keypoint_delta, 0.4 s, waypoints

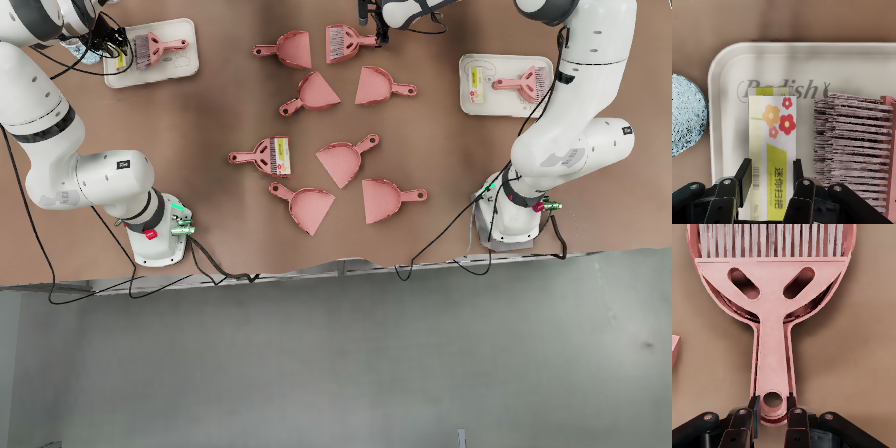R 134 1144 881, -10 99 -1, -3 1 100, 24. L -721 1118 824, -1 100 4, 98 0 19, 39. Camera 1161, -1 98 22, 100 1 0

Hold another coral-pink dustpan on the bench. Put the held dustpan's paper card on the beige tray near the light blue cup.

R500499501499501525500501477 L501511498464501494540501509
